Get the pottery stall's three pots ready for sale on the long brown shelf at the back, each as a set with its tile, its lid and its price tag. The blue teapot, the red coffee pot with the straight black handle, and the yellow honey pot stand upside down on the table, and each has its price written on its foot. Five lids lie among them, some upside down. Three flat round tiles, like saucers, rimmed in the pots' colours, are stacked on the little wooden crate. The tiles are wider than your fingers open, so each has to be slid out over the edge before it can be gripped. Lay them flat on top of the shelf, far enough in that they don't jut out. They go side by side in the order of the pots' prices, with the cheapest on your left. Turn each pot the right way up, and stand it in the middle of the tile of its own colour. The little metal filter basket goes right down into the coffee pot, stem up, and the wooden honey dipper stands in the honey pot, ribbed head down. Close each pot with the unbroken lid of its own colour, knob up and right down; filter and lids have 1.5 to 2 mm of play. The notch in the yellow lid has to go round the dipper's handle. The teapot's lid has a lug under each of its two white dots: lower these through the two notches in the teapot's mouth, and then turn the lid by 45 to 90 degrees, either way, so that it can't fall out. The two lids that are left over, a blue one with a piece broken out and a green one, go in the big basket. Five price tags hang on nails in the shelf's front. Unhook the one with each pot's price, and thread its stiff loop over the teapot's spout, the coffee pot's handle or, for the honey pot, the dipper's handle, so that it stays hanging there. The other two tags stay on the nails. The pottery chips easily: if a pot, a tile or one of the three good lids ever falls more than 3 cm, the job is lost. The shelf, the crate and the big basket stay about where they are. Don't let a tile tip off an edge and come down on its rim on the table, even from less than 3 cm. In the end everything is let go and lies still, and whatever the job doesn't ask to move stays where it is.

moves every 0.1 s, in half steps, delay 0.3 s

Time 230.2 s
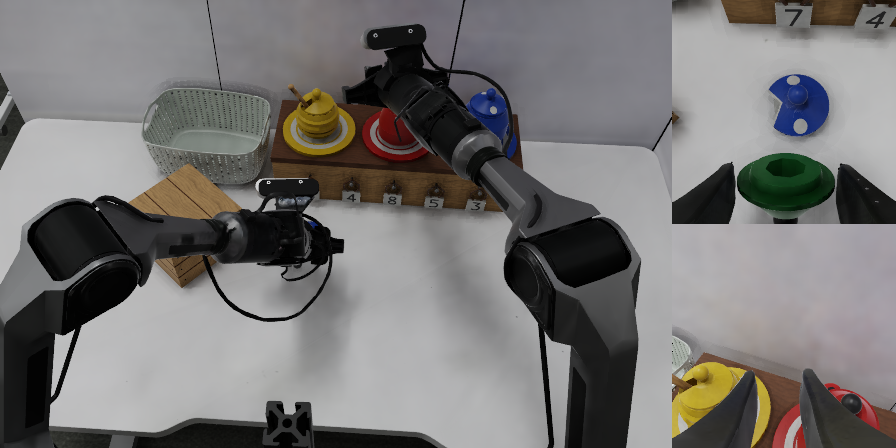C552 R508655444473538588596502528022 L484706402498584554600503499052

L500484500
L502488500
L502492500
hold
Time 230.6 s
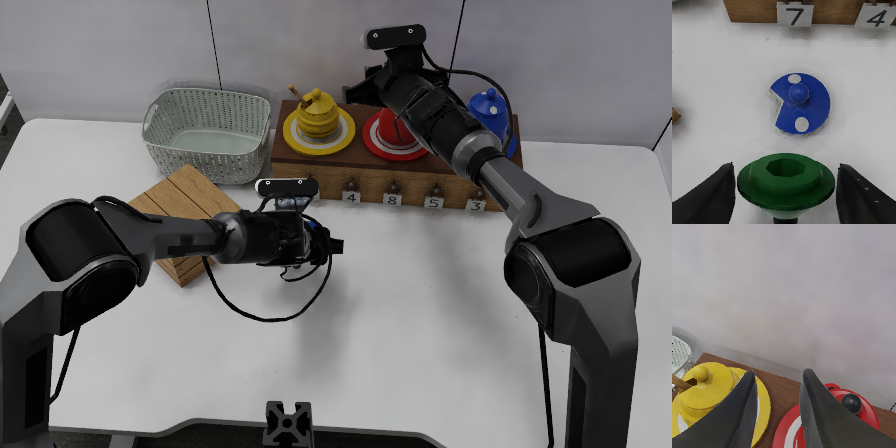C552 R508655444473538588596502528022 L483706402498584554600503499052

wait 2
L492478517500508496490
L483458532499516494490
L469432559502522496490
L459418580506524495490
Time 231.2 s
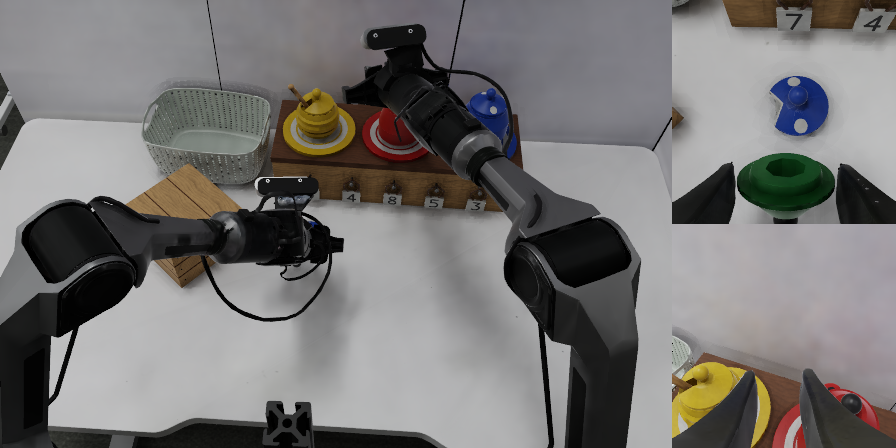C552 R508655444473538588596502528022 L484705402498584554600503498052

L447406599508522499490
L438402612508520503490
L429412619505522506490
L419428618501522508490
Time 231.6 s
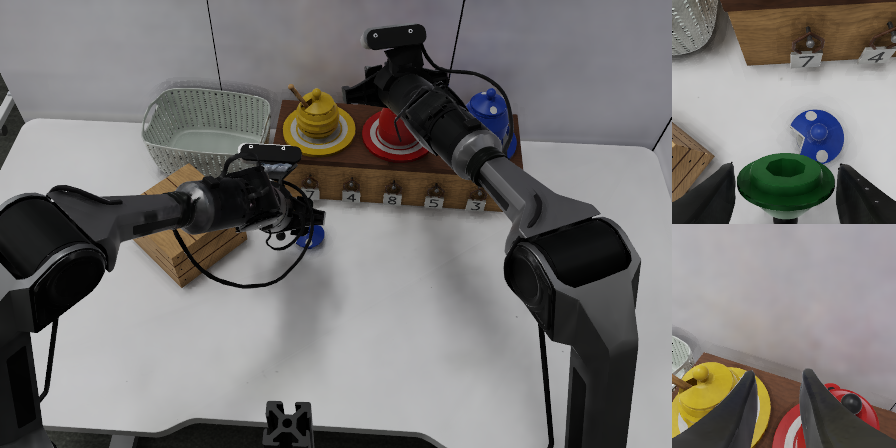C552 R508655444473538588596502528022 L476693412505584553599503487052

L417464620496526504490
L417492622496530500490
L421520624502530496490
L421538624507530493490
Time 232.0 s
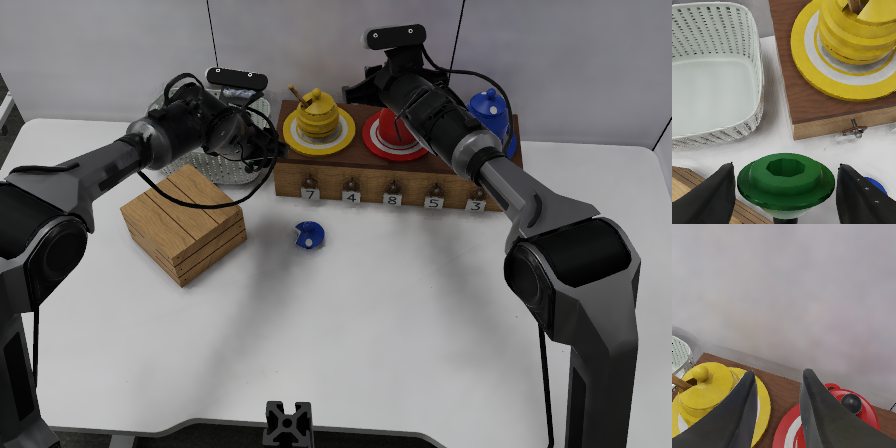C552 R508655444473538588596502528022 L464679433510584554597505475052

L434554609513522493490
L445564594515514493490
L471570573511506493490
L490572561512502495490
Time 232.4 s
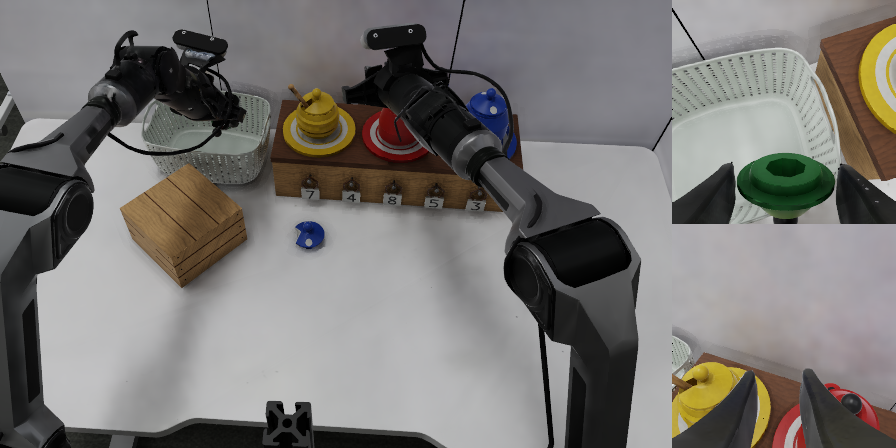C552 R508655444473538588596502528022 L452683450520583552592502461052

L505574548510498497490
L512578543508498497490
L514572541508498499490
L514564539506498499490
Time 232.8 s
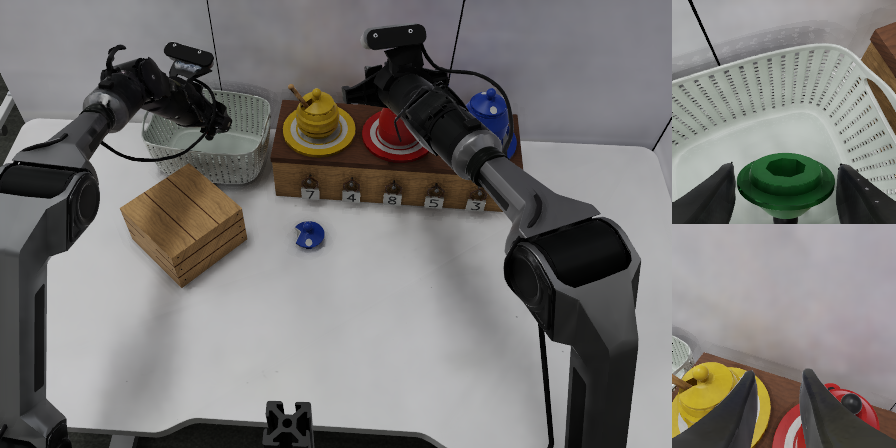C552 R508655444473538588596502528022 L447697459525581553590501456052

L514546537506498497490
L512534537508496497490
L509524535508496497490
L511518533506496497490
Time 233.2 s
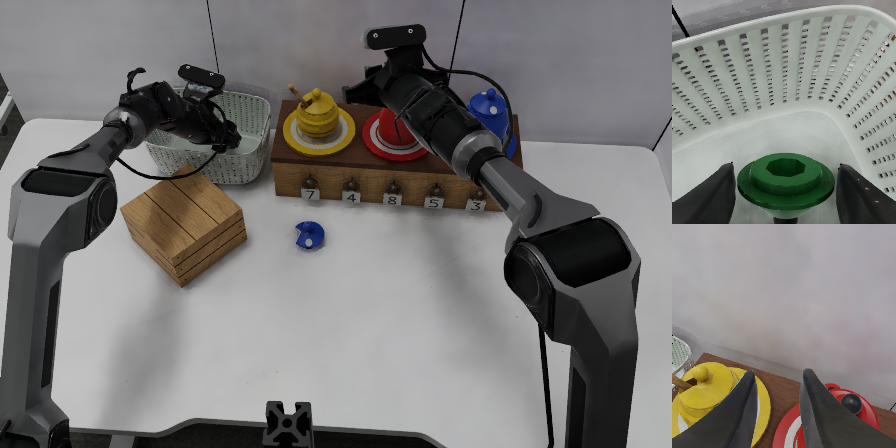C552 R508655444473538588596502528022 L450711464526581553589501455051

L506510524506496499490
L501504514
L499504508
L499504508
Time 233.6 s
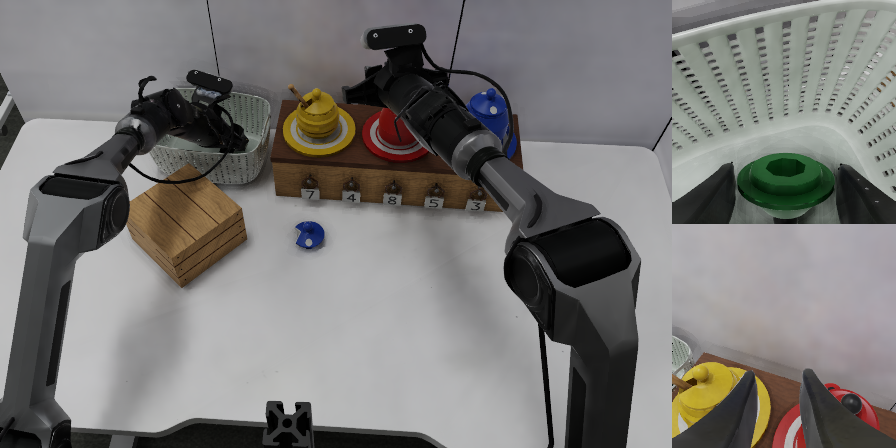C552 R508655444473538588596502528022 L451714468526580555590501456051

L499504508
L497504508
L499504506
L498504504
